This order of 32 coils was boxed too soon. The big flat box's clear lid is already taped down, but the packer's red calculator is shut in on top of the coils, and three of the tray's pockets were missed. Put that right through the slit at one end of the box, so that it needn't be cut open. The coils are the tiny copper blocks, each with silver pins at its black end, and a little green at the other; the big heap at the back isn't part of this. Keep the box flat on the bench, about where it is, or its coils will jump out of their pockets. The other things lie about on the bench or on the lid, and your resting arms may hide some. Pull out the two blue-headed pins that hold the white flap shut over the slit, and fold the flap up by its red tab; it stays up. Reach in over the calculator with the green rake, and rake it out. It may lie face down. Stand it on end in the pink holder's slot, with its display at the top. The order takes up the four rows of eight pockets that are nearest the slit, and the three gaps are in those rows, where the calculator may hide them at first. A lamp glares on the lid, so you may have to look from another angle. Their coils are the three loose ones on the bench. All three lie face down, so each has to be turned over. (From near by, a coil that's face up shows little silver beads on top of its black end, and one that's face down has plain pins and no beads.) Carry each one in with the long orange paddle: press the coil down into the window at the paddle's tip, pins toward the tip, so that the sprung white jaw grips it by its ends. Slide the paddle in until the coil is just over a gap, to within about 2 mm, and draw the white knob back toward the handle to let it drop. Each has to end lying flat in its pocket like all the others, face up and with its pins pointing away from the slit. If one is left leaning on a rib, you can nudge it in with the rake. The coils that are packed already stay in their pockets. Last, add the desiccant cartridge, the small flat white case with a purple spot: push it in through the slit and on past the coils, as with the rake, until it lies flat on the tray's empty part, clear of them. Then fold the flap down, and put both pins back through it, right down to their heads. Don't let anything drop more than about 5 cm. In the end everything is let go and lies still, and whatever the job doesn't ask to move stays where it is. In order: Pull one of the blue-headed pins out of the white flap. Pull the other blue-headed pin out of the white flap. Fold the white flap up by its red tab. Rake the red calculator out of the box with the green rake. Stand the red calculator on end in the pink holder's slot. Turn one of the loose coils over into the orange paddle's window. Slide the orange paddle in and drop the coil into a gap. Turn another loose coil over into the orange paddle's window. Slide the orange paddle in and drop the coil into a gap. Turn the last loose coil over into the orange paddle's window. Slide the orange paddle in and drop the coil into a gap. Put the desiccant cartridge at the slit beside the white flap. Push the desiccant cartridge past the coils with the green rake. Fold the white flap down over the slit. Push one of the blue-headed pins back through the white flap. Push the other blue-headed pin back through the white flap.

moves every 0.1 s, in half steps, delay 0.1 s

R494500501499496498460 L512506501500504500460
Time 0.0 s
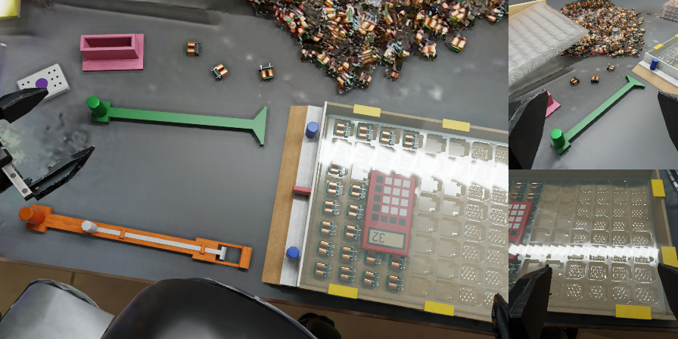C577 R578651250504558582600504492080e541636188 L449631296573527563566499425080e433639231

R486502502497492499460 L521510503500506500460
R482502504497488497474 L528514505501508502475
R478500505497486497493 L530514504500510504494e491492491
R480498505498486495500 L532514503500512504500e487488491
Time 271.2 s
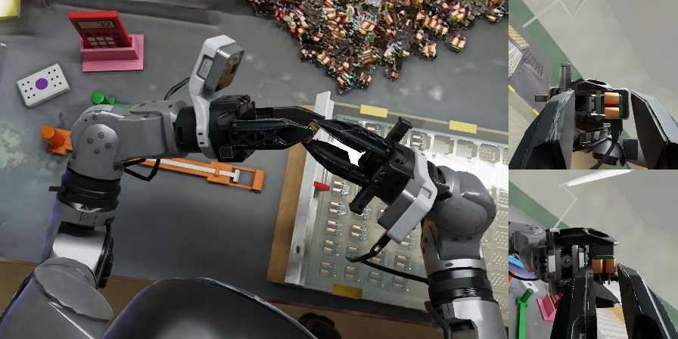C577 R510615288412465532547438562018e550629232 L514614289593465492466422447041e448643260

hold
hold
hold
L487504501
L477508502
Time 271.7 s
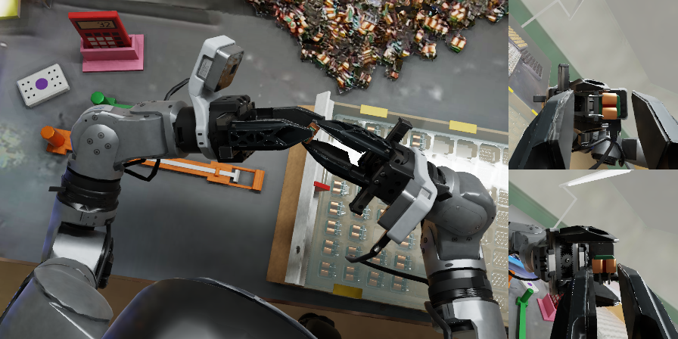C577 R510615288412465532547438562018e550629231 L513614288593464491465422448041e448643260

L469514505
L469514505
L469514505
R495504502496500495490 L469516505505500506500
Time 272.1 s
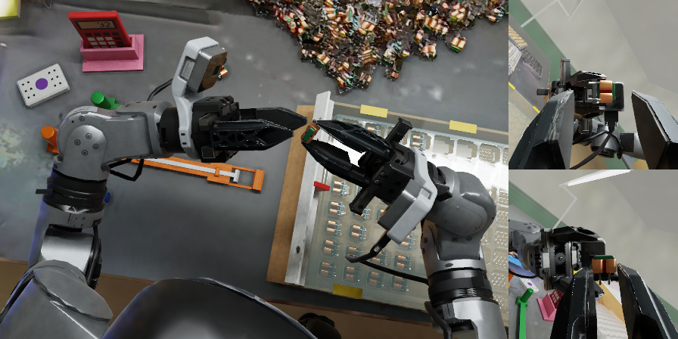C577 R510615288412465532547438562018e551629231 L509616289593464491465422448041e444642259

R486504504491502491490 L469516505509502511500
R479506503488500488490 L468518506513502514500
R474506501487500486490 L468518506512504512500
R475508503488500488490 L468520508512504512500
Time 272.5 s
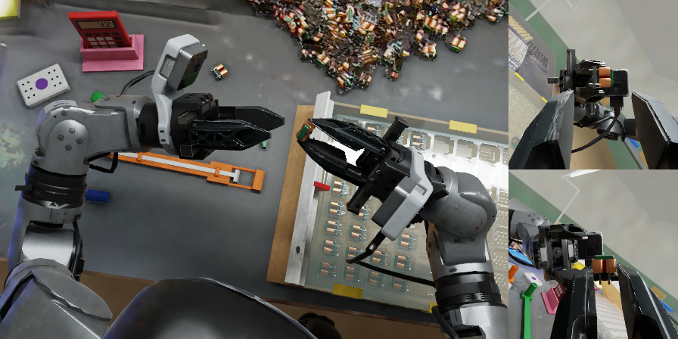C577 R509616289411470535545439565018e553628230 L503618289595470487468423444041e440640260

R477510504487500486490 L469520510511502515500
R479514503488502488490 L469520510511502515500
R484514503489502485490 L468518508513502514500
R481512502490502487490 L468518508515502513500
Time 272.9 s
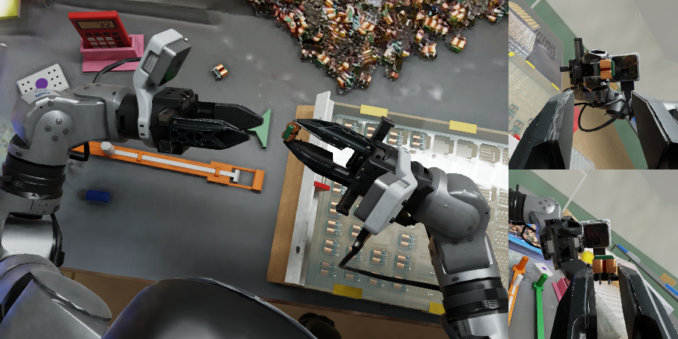C577 R506618289409480537541441569018e555626228 L498621290596478482472425440041e435636262

R484514503489502485490 L468520508513502514500
R484512503490502487490 L469520510513502514500
R486514504489502485490 L467518510513502514500
R488514503490502487490 L467518510515502513500
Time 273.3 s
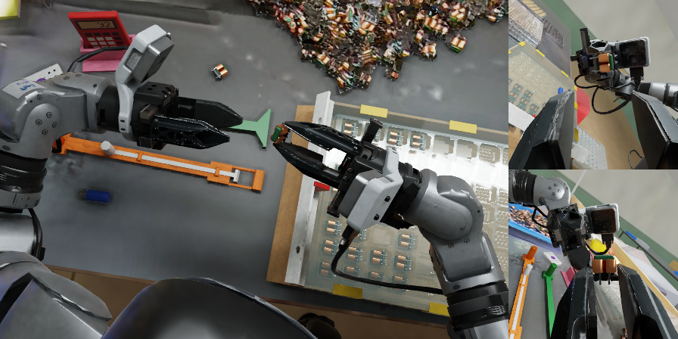C577 R503621289409490540538443573018e557625227 L493624291597487478476428435041e431632263

R490516502489502485490 L467518510515502513500
R490514502490502487490 L467518510515502513500
R491514504492502486490 L466518511514502516500
R491516504492502486490 L466518511514502516500
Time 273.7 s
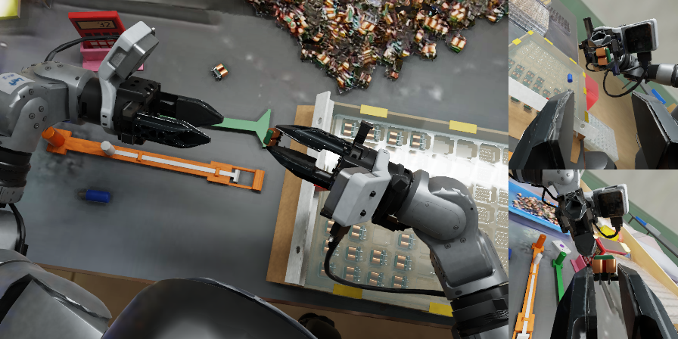C577 R501625290409500541534446577018e558623227 L488627292597496474479432430041e427628263

R493516503489502485490 L466518511516502515500
R493516503489502485490 L466518511515502513500
R493516503490502487490 L466518511515502513500
R495516504490502487490 L466518511516502515500e481466502
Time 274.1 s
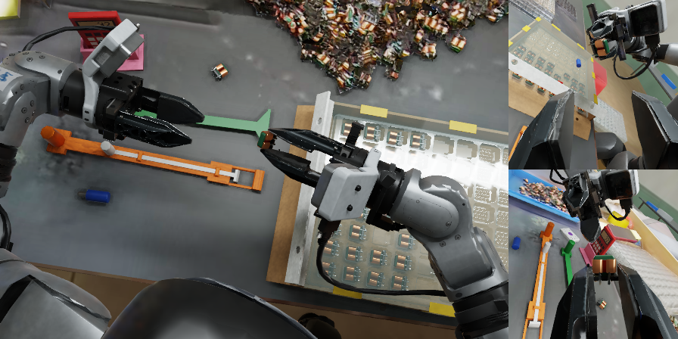C577 R500628290409511541530449581018e559621228 L483630292596505471481436426041e425625264

R497518503491504484490 L466518511516502515500e478462501
R497516503491504484490 L466514511515502513500
R495516502492504486490e500498504 L467512510516502510500
R495516504490502487490e498498505 L466514511517502512500
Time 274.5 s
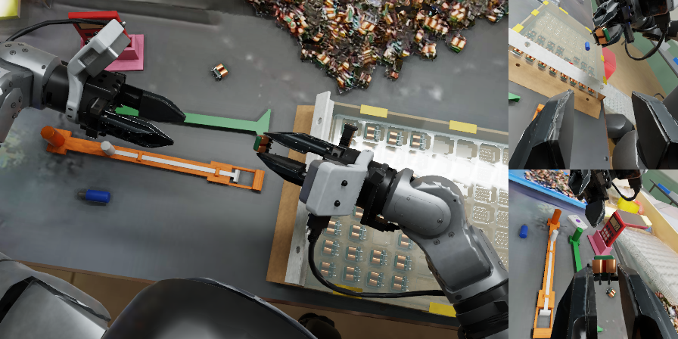C577 R499632290411521541527453584018e560620228 L477634293594515469484440421041e422620264

R498514505492502486490 L466516511516502515500
R498514505492502486490 L465516514516502515500e488466503
R495514504492502486490 L464516512516502515500e488462503
R495518502489502485490 L466512511515502513500
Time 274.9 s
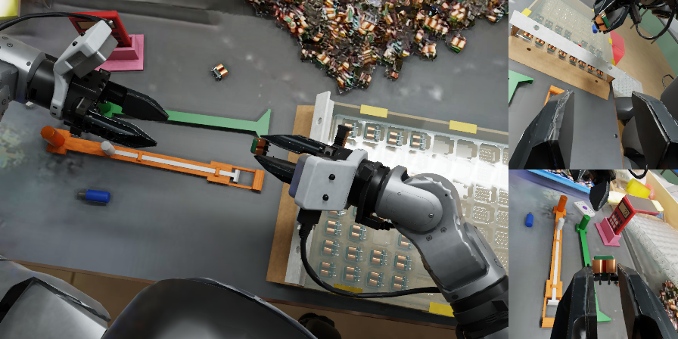C577 R499636290413531540525457587018e560619229 L472637294591526468486445417041e421616264

R495516504492504486490 L468512512516502510500
R497516503492504486490 L466512513517502512500
R497516503490502487490 L462516513516502515500
R495514504490502487490 L464514512516502515500
